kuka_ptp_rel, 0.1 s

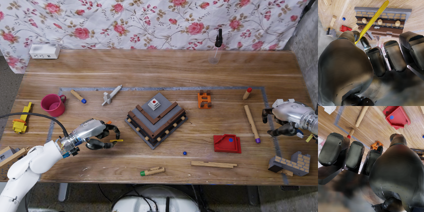R joints -77 -66 38 -110 -8 18 56, 467 -382 271, -3 26 -97, -99 -11 0, 29, tips 1 -152 239, 2 -189 239, 9 -150 145, 31 -152 139, 49 -153 126. L joints 61 53 11 -90 9 -41 -17, 456 159 137, -12 -75 -65, 96 -26 11, 4, tips -28 164 220, -28 179 219, -17 159 128, 3 163 122, 21 171 111. Camera 109 -12 1041, 49 1 -87, 2 -100 0

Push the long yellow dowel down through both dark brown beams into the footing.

R: GRIP(29.9)
L: PTP_REL {A1 0.16, A2 -1.98, A3 0.65, A4 -0.72, A5 -1.68, A6 2.14, A7 0.41}
L: GRIP(0.0)
